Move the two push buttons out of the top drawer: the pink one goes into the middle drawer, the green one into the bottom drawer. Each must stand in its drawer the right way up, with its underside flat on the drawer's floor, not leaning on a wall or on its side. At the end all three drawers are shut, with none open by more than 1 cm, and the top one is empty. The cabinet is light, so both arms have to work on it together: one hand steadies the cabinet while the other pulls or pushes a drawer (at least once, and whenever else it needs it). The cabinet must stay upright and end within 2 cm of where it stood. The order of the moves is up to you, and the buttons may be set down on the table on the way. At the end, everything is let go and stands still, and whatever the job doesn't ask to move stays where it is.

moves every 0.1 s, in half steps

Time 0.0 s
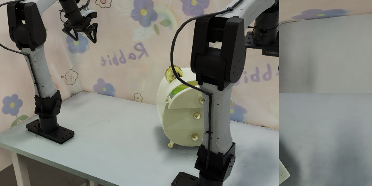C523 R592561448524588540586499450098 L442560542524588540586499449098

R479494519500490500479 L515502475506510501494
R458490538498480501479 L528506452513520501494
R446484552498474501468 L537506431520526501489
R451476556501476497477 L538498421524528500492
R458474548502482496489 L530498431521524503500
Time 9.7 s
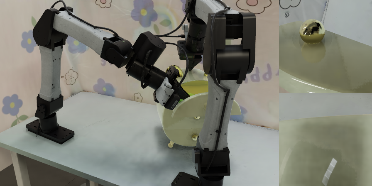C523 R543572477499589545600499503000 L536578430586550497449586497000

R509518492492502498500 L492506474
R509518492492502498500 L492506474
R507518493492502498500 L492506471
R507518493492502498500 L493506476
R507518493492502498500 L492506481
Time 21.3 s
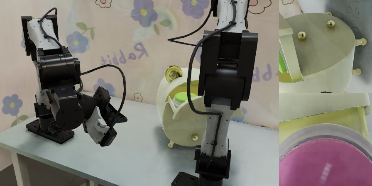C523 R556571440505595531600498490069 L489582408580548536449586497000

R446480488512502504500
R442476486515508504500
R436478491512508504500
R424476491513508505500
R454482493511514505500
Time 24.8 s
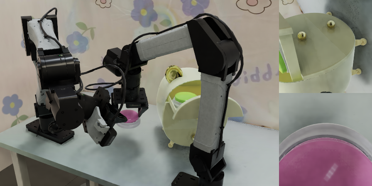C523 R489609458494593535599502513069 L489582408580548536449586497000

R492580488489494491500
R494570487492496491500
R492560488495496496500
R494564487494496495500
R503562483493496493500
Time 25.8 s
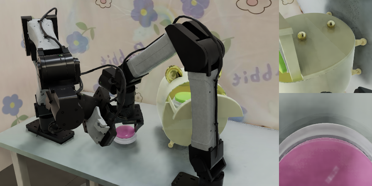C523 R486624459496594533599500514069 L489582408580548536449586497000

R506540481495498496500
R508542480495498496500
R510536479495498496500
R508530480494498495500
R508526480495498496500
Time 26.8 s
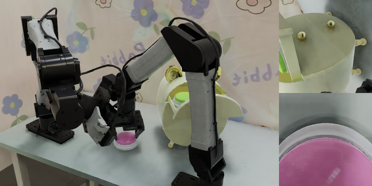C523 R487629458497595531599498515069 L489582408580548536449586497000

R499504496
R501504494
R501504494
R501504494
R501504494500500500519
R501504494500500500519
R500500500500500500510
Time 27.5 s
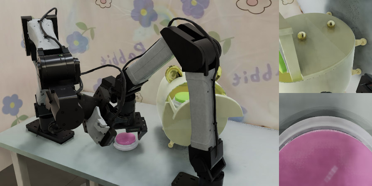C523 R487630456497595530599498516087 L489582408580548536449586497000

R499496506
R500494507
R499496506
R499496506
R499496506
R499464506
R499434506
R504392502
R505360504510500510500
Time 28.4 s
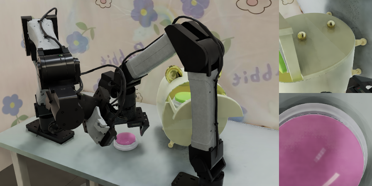C523 R490623454501596527598494516087 L489582408580548536449586497000

R517350496511500512500
R529358490510500510500
R540366485508498509500
R544368482510498508500
R542366481510498508500
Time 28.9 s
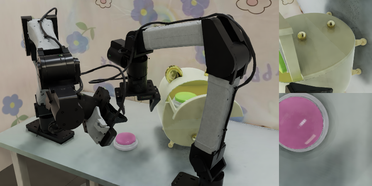C523 R498597448499596529599496516087 L489582408580548536449586497000

R544368479510496508500
R552372481510496508500
R560378481509496506500
R569404487509496506500
R572430492509496506500
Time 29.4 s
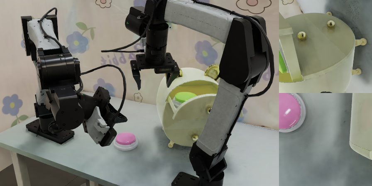C523 R511575444498595531599497514087 L489582408580548536449586497000

R575450492505494504500
R574466495504490502500
R569478499504488502500
R561488497503486501500
R550496492500486500500
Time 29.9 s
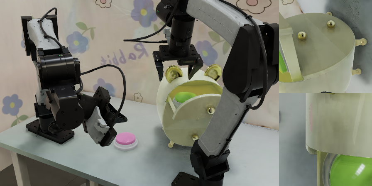C523 R527569445497594535599499512087 L489582408580548536449586497000

R534502489499486498500
R526506489497488499500
R525506490497490499500
R523506491497492499500
R520506491497492499500
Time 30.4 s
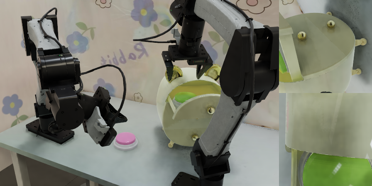C523 R533569445497594535599498514087 L489582408580548536449586497000

R518506490498492501500
R518506490498492501500
R516504491500492500500
R512504492500494500500
R506504491500494500500
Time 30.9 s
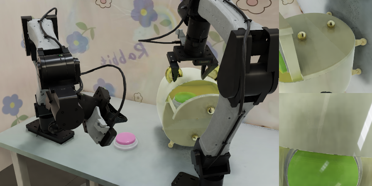C523 R536570445496594534599498516087 L489582408580548536449586497000

R503504493
R501502494
R501502494
R501502494
R501502494
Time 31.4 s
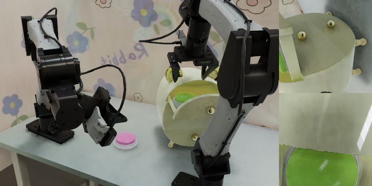C523 R536570445496594534599498517087 L489582408580548536449586497000

R499502496
hold
hold
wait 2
R498520501507500503500
R498538504515500504500
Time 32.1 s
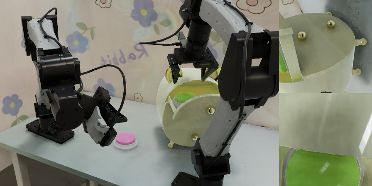C523 R536572445494593537598499518087 L489582408580548536449586497000

R499550498519500504500
R499552496518500502500
R499546496510500500500
R501540497
R502534499
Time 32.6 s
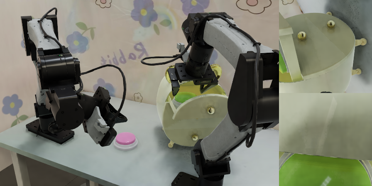C523 R536582445492588547598499518087 L489582408580548536449586497000

R500534500
R500520500
R501508502
hold
hold
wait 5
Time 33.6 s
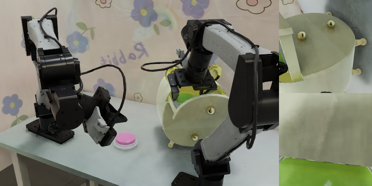C523 R536585445493588546598499518087 L489582408580548536449586497000

hold
R500500500500500500494
R500500500500500500494
R500500500500500500488
R500500500500500500488
R500500500500502500488
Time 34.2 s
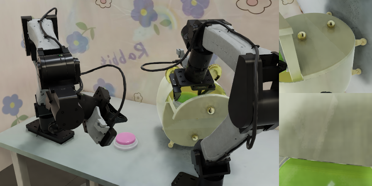C523 R536585445493588546598499518075 L489582408580548536449586497000

R500500500500500500488
R500500500500500500494
R500500500501500502494
R501494484501500502494
R504490471500500500504
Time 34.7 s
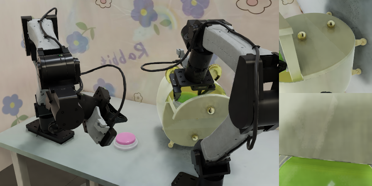C523 R536585444493588546598499518075 L489582408580548536449586497000

R505476465
R506460469
R503434486
R501412497508502502500
R498412504508502502500
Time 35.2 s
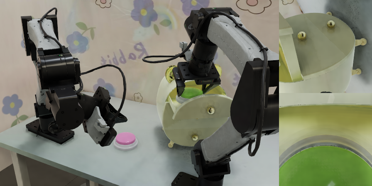C523 R537577438493589545598499518075 L489582408580548536449586497000

R498422504506500501500
R499448506
R499466506
R499480503
R501482502
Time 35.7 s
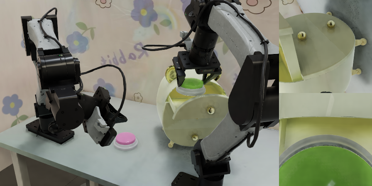C523 R537571438493589546598499518075 L489582408580548536449586497000

R501482502
R501482502
R499486503
R501494502
hold
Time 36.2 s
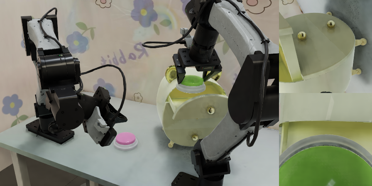C523 R537569438493588547598499518075 L489582408580548536449586497000

hold
hold
R511482498503506501500 L529502504
R522464497506514501500 L559506505
R522460500508514502500 L564506512
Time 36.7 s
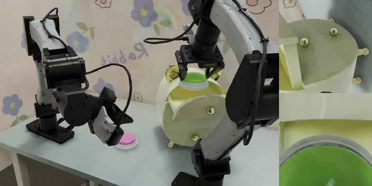C523 R539565438494587549599499514075 L495582407581548535452587492000

R526472499507518503500 L567510517511502505500
R533486495503520501500 L573514511512504507500
R538492491503524501500 L580520511513504508500
R527494494503518501500 L564524509514504510500
R528494491503518501500 L567530503515506511500
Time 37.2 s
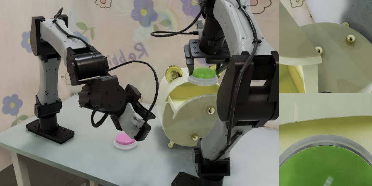C523 R546562437502586550600499499075 L509582411581546536453588492000

R533494487503522501500 L577528499510506510500
R537494487504526499500 L590526504508504509500
R526494489504520499500 L571524505508504509500
R526494489504520499500 L568528511508506509500
R533494487503522501500 L572528516506506508500
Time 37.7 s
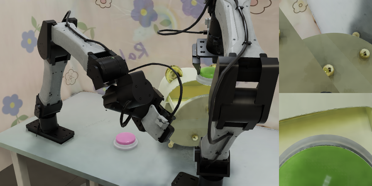C523 R552562435509586550599499485075 L523584414581546537453588492000

R526494489503518501500 L556528515507506510500
R512496492503508501500 L535530520510506510500
R501498497 L520524515506508508500
R498498497 L510526525506506508500
R498498497 L505520540506504508500
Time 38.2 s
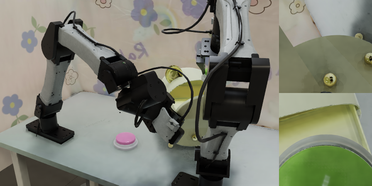C523 R555561435512586550598498479075 L529588419580548537450587496000

R498498497 L500500553501504504500
L499488569
L498488579
L499490580
L499492576
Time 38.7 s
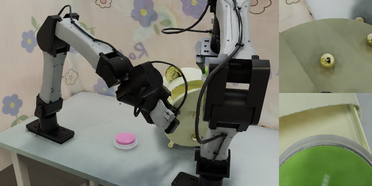C523 R554561434512586550598499479075 L527588432580549536450586494000

L499494566505502504500
L500494553
L501494543
L502494538
L502494535
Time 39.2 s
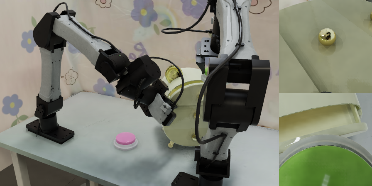C523 R554561434512585551598499479075 L527588441579549536449586496000

L501494530
L503494525
L503494522
L504494524
L504494527
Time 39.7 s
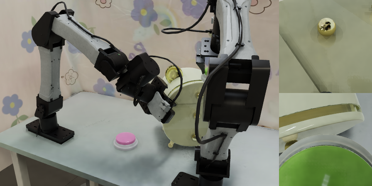C523 R554561434512585551598499479075 L526588444579550536448586496000

L504494527
L504494519
L503494512
L504494509
L504494509
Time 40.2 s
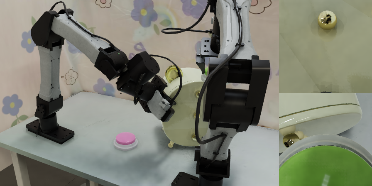C523 R554561434512585551598499479073 L526588446579550536448585496000

L503494508
R500502500500500500504 L502496506
R500502500500500500504 L502498506
R500502500500500500504 L501498504
R500500500500500500504 L500500500500500500500
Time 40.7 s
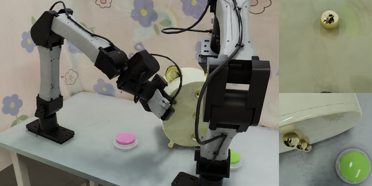C523 R554561434512585551598499479062 L527587446579550535448585496000

R500500500500500500504
R500500500500500500504
R500500500500500500504
R500500500500500500504
R500500500500500500504
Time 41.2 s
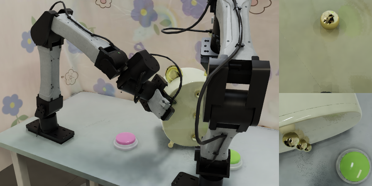C523 R554561434512585551598499479051 L527587446579550535448585496000

R500500500500500500504
R500500500500500500504
R500500500500500500504
R500500500500500500504
R500500500500500500504
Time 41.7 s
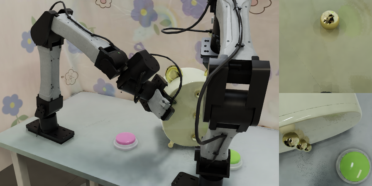C523 R554561434512585551598499479040 L527587446579550535448585496000

R500500500500500500504
R500500500500500500504
R500500500500500500504
R500500500500500500504
R500500500500500500504
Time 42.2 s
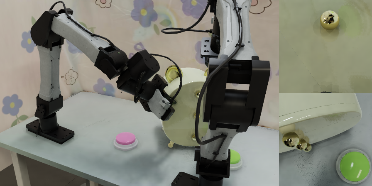C523 R554561434512585551598499479029 L527587446579550535448585496000

R500500500500500500504
R500500500500500500504
R500500500500500500504
R500500500500500500504
R500500500500500500504
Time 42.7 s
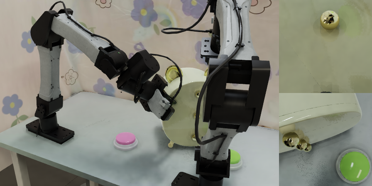C523 R554561434512585551598499479018 L527587446579550535448585496000

R500500500500500500504
R500500500500500500504
R500500500500500500504
R500500500500500500504
R500500500500500500504
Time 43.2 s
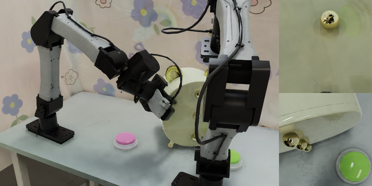C523 R554561434512585551598499479007 L527587446579550535448585496000

R500500500500500500504
R500500500500500500504
R500500500500500500504
R500500500500500500504
R500500500500500500504
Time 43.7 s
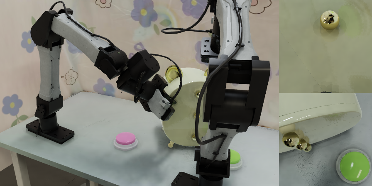C523 R554561434512585551598499479000 L527587446579550535448585496000

hold
R511528495500508500523 L504504473503496501514
R525554490500516500523 L507510447504492499510
R519550489498512501513 L511508449503492498506
R519554489496512501533 L517540454502492499512
R522562493498512501533 L521568471503492501513
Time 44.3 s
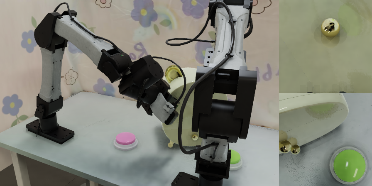C523 R559569433518585550595499469047 L528589443577548541449586496020

R527578486498518501515 L525590473506492501507
R524580486498516501522 L525598476506492501514
R520580486497514502521 L520604479507492503514
R518580488497514502510 L519606482508492504506
R510558490497508502500 L512584482506496505500
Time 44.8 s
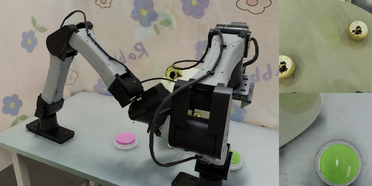C523 R564585430524585547590499456075 L533606442574546549449586496037

R508560490498508501508 L510572483503496505508
R509570492500508500508 L514562481500496500508
R508584487498510501500 L516566481502496499500
R508584487497512502500 L513554479
R508576487497510502500 L507534478
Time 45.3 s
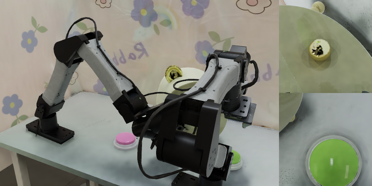C523 R566600428527585546587499451083 L534616443572545552449586496044

R507568488497510502500 L507516478
R506556491498510501500 L509512477
R504540492498508501500 L506514477
R504534492498508501505 L507514476
R505530494499508498505 L505516482
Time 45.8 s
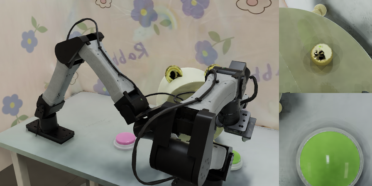C523 R567609427528585544585500448086 L535616442572545553450586496044

R505530494499508498500 L501514487
R505526494497508499500 L499508488
R505524494498506501500 L499502491
R505524494498506501500 L501500494
R504524495
